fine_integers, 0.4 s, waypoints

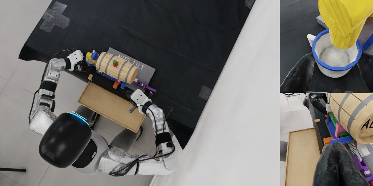R 260 -37 116, 19 89 -42, 98 -21 0, 0. L 321 209 32, 66 -55 -51, -64 -77 0, 58. Camera 101 -177 1220, 16 9 -98, 49 -87 0
26041,-3694,11566,-17069,-13813,-10890,0,32084,20857,3210,23251,-8342,13254,5775

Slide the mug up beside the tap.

26019,-3705,11569,-17072,-13795,-10892,0,31915,20314,3284,23050,-8492,13279,1612
